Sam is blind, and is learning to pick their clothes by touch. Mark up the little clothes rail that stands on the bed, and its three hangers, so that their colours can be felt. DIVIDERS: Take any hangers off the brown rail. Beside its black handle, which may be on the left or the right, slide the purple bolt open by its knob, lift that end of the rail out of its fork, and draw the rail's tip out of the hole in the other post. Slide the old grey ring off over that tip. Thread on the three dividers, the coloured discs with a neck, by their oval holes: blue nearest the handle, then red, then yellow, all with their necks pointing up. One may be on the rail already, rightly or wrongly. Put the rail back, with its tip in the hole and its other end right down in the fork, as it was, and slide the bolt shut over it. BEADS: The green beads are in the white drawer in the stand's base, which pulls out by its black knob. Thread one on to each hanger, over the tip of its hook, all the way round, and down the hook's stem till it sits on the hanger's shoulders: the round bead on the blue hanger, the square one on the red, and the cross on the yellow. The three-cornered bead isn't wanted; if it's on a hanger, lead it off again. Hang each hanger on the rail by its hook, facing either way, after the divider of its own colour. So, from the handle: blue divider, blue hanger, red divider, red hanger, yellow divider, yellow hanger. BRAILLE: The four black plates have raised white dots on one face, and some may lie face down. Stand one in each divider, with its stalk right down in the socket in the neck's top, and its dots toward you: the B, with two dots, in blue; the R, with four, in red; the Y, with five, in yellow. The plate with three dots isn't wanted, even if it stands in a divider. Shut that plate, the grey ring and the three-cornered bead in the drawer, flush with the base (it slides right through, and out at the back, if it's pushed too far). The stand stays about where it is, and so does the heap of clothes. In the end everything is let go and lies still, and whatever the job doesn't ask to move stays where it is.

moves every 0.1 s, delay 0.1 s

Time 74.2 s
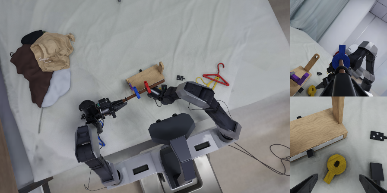C581 R522809303498594535600502502069 L472751281591508541536436432020

R502507501
R502503501
R502501502
R501501502
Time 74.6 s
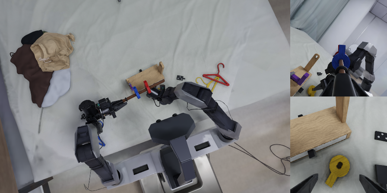C581 R521811303498594535600501503069 L472751281591508541536436432020

R502501502
R502501501
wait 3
R501508502
R501516503
R502525505
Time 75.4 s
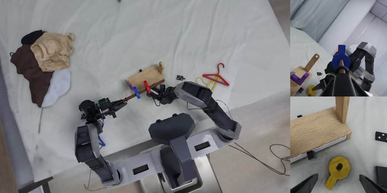C581 R521813304498593536600502503069 L472751281591508541536436432020

R501531507
R501528508
R501523507
R500514504
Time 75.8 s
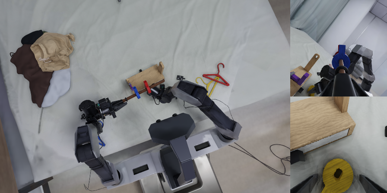C581 R521823306499594535600501503069 L472751281591508541536436432020

R500509503
R499504502499500500460
R499502501499501500460
R500501500500500500460
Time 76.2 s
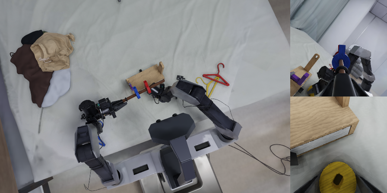C581 R521826308498594535600501503054 L472751281591508541536436432020

R500501500500500500460
R499501500500500500460
R500501499500500500460
hold
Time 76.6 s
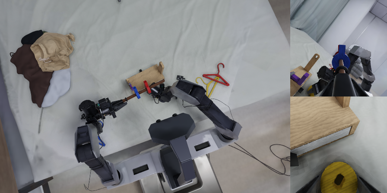C581 R521826308498594535600501503052 L472751281591508541536436432020

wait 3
R509489498499501500490
R519478497499502499490
R540478502498505499490
R553481510498507501490
R564489515498508500490
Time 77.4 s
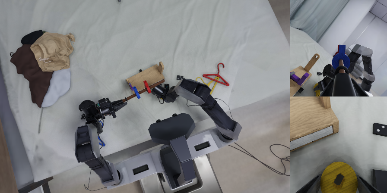C581 R532822306501595532600499500052 L472751281591508541536436432020

R565492516499508500490
R565493516499509500490
R565492515499509500490
R565491515500510500490
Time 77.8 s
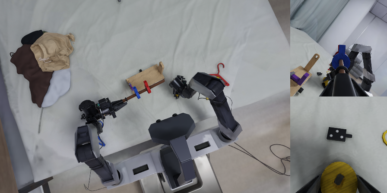C581 R558821310505596527599497490052 L472751281591508541536436432020

R566490514500510501490
R566489514501510501490
R567487515502511500490
R566485517504510500490
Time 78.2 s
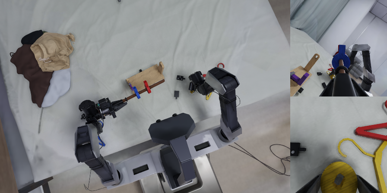C581 R583819315507597525598498479052 L472751281591508541536436432020

R565483519505510500490
R564483524506511500490
R562483529507510499490
R548492530506508499490
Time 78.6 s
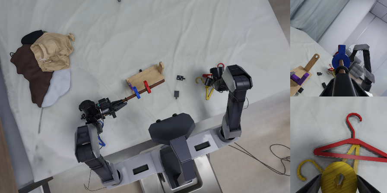C581 R607815321510595528595499468052 L472751281591508541536436432020

R533502527504506499490
R515505515502503499490
R505503504
hold
